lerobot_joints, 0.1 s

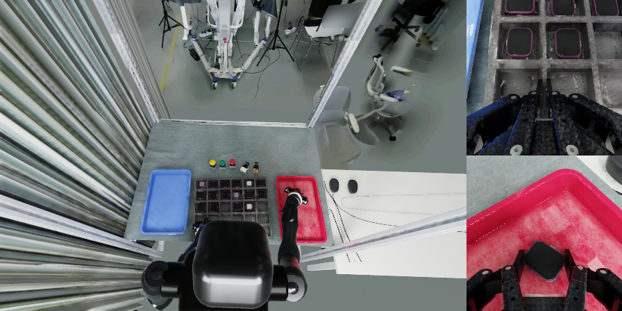R joints -16 -6 -6 -72 79 25 48, 466 -397 21, 54 -36 -77, -56 -83 0, 54. L joints 13 7 -35 -115 -94 38 -63, 277 125 41, 57 3 -82, 6 -100 0, 8. Camera 11 -18 1283, 48 1 -88, 4 -100 1
{"right_j1.pos": -15.7, "right_j2.pos": -6.5, "right_j3.pos": -6.1, "right_j4.pos": -72.2, "right_j5.pos": 78.8, "right_j6.pos": 25.5, "right_j7.pos": 48.5, "right_grip.pos": 61, "left_j1.pos": 13.0, "left_j2.pos": 7.1, "left_j3.pos": -34.9, "left_j4.pos": -115.2, "left_j5.pos": -93.8, "left_j6.pos": 37.9, "left_j7.pos": -63.5, "left_grip.pos": 9}

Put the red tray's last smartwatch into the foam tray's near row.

{"right_j1.pos": -15.5, "right_j2.pos": -6.8, "right_j3.pos": -6.1, "right_j4.pos": -73.8, "right_j5.pos": 79.1, "right_j6.pos": 25.6, "right_j7.pos": 50.2, "right_grip.pos": 16, "left_j1.pos": 13.0, "left_j2.pos": 7.1, "left_j3.pos": -34.9, "left_j4.pos": -115.2, "left_j5.pos": -93.8, "left_j6.pos": 37.9, "left_j7.pos": -63.5, "left_grip.pos": 0}
